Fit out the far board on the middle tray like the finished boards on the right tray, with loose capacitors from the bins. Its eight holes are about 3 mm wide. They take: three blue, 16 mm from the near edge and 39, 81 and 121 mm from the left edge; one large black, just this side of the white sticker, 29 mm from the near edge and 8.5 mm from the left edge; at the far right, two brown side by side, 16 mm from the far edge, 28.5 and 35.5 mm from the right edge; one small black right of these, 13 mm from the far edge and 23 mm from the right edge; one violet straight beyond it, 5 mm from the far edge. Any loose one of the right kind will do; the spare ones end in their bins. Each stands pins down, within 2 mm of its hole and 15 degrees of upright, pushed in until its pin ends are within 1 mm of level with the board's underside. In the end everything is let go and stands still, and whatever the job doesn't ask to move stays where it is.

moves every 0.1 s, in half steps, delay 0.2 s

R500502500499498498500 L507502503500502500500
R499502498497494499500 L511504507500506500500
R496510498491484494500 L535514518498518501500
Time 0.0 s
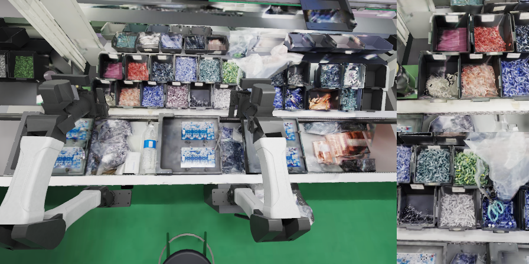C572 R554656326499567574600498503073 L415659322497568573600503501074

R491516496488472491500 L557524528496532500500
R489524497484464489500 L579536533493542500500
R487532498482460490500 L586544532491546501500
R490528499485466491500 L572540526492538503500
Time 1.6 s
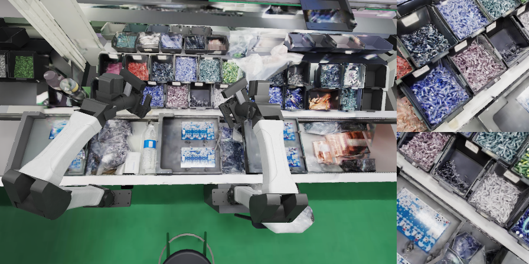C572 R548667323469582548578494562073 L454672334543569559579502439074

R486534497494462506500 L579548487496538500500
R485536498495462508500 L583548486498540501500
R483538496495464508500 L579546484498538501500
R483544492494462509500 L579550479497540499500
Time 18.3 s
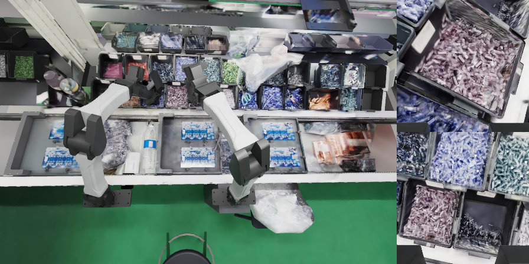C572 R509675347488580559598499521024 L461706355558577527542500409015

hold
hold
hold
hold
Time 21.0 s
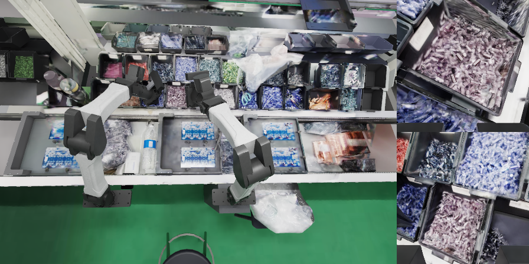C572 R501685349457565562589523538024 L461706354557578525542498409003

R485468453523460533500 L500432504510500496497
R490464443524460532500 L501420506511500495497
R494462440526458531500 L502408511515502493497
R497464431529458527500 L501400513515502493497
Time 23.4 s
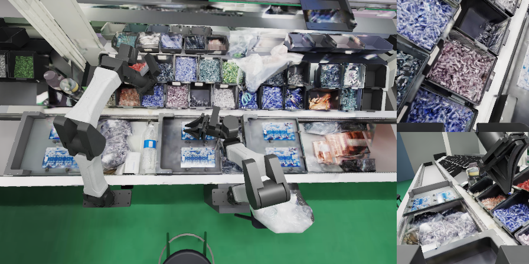C572 R498680313403506525526518595024 L459680352555581521543494410003

R499498503 L507384481518508484497
L508382474517510485497
L508376471518510484497
L508376471520510483497
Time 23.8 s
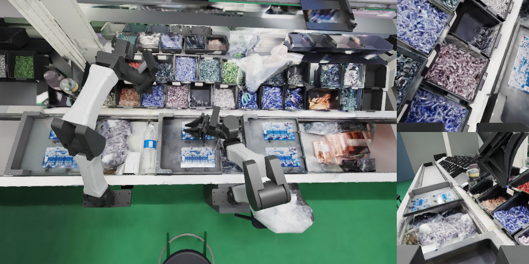C572 R498680313403505525526517595024 L459674349556581519542493409003

L507380465517510482497
L507378463519510481497
L508376460522510482497
L508376455522510482497
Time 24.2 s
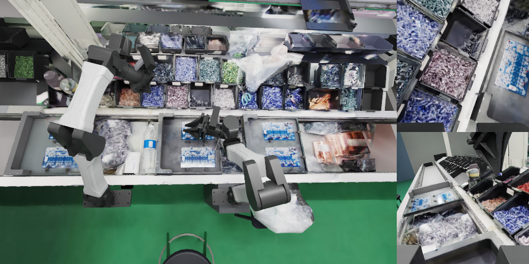C572 R498680313403505525526517595024 L459665345559579517539491408003

L508378453521510480497
L510382451521512480497
L513392449520514478497
L516400450519514477497
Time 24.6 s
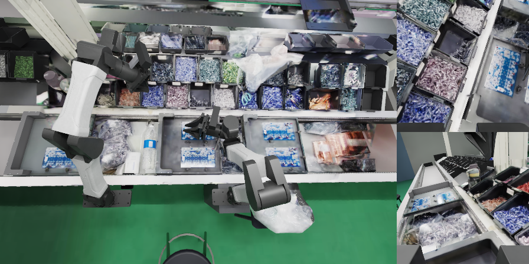C572 R498680313403505525526517595024 L460656341562577517536491407003

L521412450517516475497
L524420448516518476497
L527432445511520477497
L528446447509520476497
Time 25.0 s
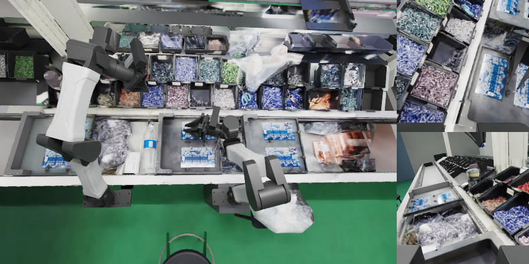C572 R498679313403505525526517595024 L461648336568572516531492405003

L529456444504520476497
L530458446506522475497
L533454447508522474497
L534452444509522473497
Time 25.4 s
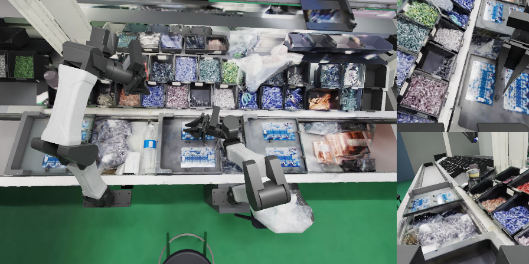C572 R498679313403505525526517595024 L464647332573567511524489404003

L535450443508522471497
L534450441506522472497
L532452442506522472497
L531454441508522471497
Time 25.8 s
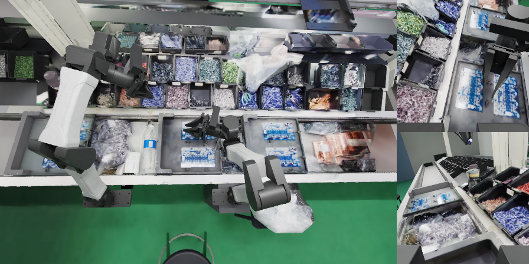C572 R498679313403505525526517595024 L467647328579561504516486402003

L529454440508522471497
L529450440508522471497
L527452441508520471497
L527454441508520471497
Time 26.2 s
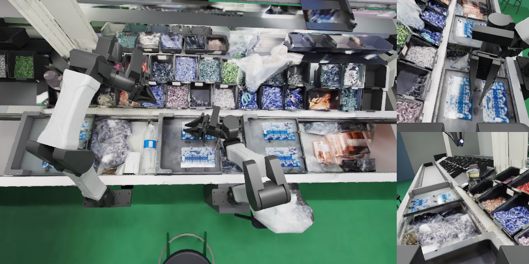C572 R498679313403505525526517595024 L471647324584554497507482402003

L526458444506520472497
L527460445506520472497
L527466448506518472497
L524470452504516472497
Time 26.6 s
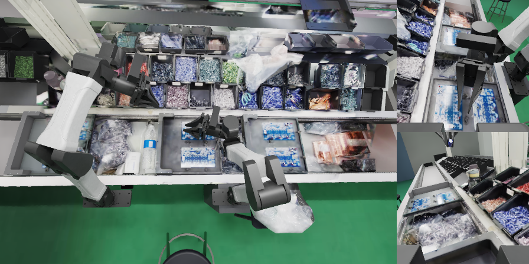C572 R498679313403505525526517595024 L474647319588546490499480402003

L524474459505514474497
L526478465505514474497
L526484470507512477497
L525486473508510479497
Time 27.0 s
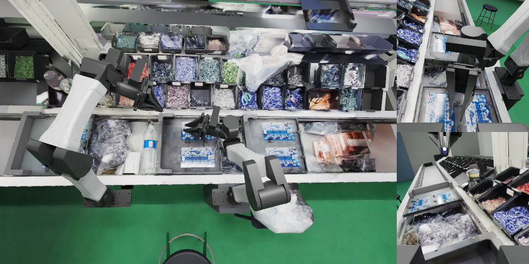C572 R498679313403505525526517595024 L477649317591539483492478403003

L519486474505508481497
L515480472504508483497
L512476474505506485497
L513480475505506485497
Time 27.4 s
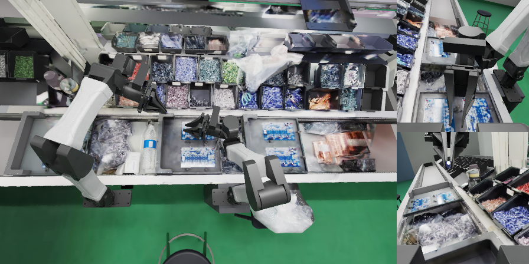C572 R498679313403505525526517595024 L480653317592534481488479403003

L513482475503506486497
L511482477504506488497
L511482477504506488497
L509480476503506489497
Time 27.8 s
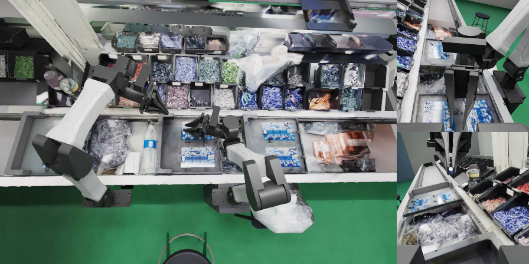C572 R498679313403505525526517595024 L482655317592532480486479403003

L507476477503504489497
L507474477503504489497
L507476477503504489497
L504474476504504491497
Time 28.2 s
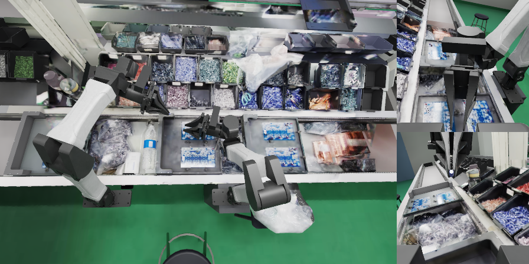C572 R498679313403505525526517595024 L482656317593531479485480403003

L504472476504504491497
L503470479505504492497
L502472485505502492497
L501482490504502495497
